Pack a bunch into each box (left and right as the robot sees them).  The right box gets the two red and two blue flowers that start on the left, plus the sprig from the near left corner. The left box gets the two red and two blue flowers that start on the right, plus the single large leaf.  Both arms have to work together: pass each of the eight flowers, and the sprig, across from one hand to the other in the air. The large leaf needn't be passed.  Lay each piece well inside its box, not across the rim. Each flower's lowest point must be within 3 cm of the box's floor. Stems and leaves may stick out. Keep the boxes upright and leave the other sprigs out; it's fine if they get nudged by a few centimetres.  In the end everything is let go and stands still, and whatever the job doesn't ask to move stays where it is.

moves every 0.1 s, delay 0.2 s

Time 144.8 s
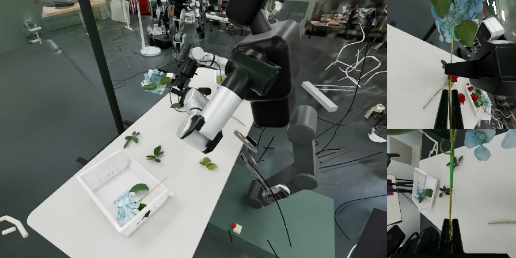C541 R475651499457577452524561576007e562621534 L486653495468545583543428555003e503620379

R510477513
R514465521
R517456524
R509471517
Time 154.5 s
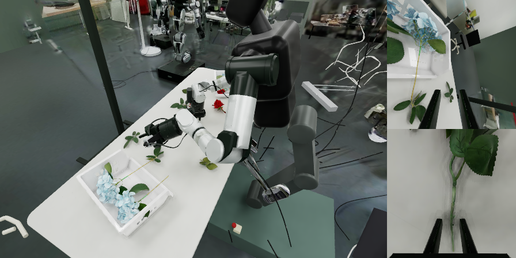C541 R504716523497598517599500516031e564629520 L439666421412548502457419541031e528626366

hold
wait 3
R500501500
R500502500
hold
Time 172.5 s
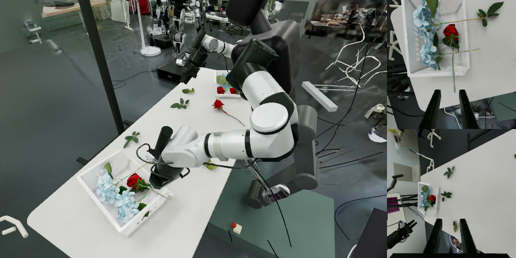C541 R485635506447577465542560568031e571610553 L470663358467593512571516568031e547578336

hold
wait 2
R503504502e504502500
R509516508501502498500e511507500
R519534516502505494500e521513499
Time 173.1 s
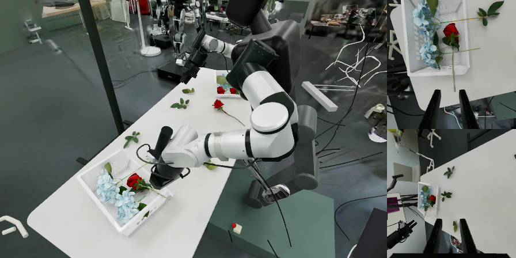C541 R485635506447577464542560568031e572610553 L470663358467594512571516568031e547577336

R531549522503507491500e531518498
R543560526504508489500e541521496
R556568528506509487500e549521494
R568571527506509485500e555519491
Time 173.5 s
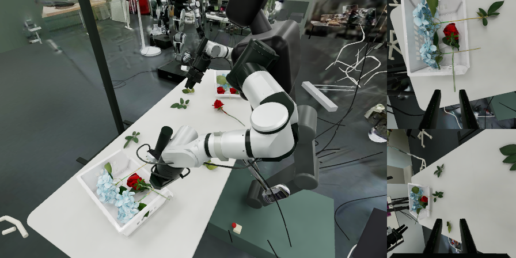C541 R494649512451582471551554567031e581615552 L470663358467594512571516568031e547577336

R579569524506508483500e559515488
R588565521507508482500e561509486
R592557516507507482500e561503484
R593548512507506482500e558498483
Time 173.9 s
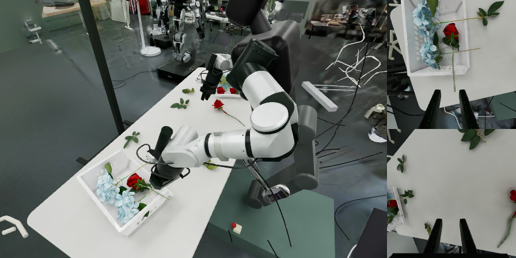C541 R521676523467593485568535565031e602622548 L470663358467594512571516568031e547577336

R589537508506505484500e553493483
R582527504505503486500e547490484
R569519502504502488500e538489486
R552512500503502490500e527491489
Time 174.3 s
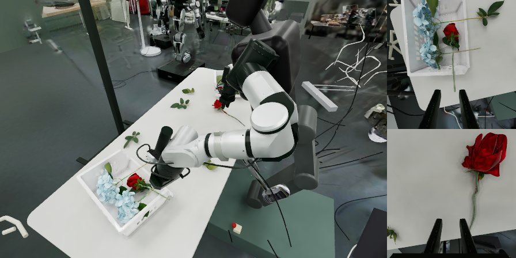C541 R556694528488599496578512562031e623621542 L470663358467594512571516568031e547577336

R532506500502501494500e516494493
R513502500e507497497
R504500501
hold
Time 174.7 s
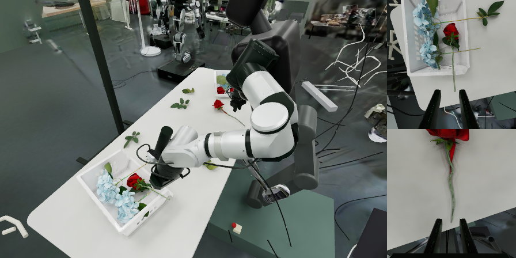C541 R573698528499600500579501561031e633618538 L470663358467594512571516568031e547577336

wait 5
R499506501e498502499
R499521503500502500500e495507495
R498536502e492513491
R499543500e489516488
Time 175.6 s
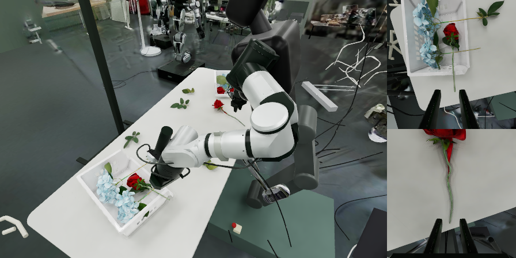C541 R574700529499600501580500560031e634619538 L470663358467594512571516568031e547577336

R500540499e489515489
R501527498e492510492
R499512498e496505496
R498503498
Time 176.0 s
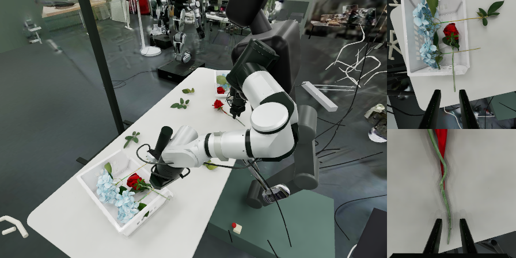C541 R575716530499600501581500559031e630623534 L470663358467594512571516568031e547577336

R498500498
R499500498
R499500498
R499500498
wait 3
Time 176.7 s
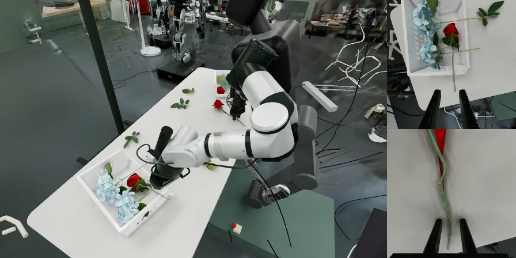C541 R574717530499600500581500559031e630624533 L470663358467594512571516568031e547577336

R499500500500501500468
R499500500500501500468
R500500501500500500482
R500500501500500500494
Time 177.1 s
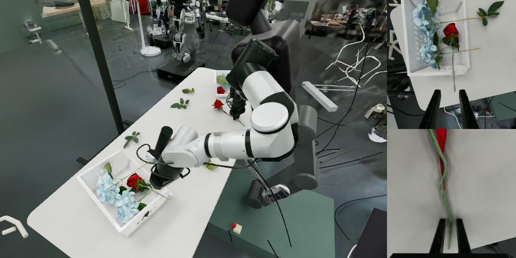C541 R574717529499600500581501559013e630624533 L470663358467594512571516568031e547577336

R500500501500500500494
R500500500500500500494
R500494500
R500488500
R501477501
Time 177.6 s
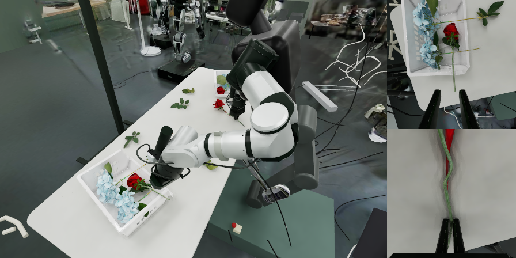C541 R574717529499600500581501559006e630624533 L470663358467594512571516568031e547577336

R503468501
R502470501
R502476501
R502487500
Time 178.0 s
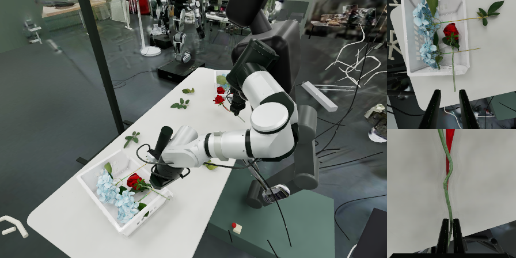C541 R574707529499600500581501559006e632621536 L470663358467594512571516568031e547577336

R502496501
R502500500
hold
hold
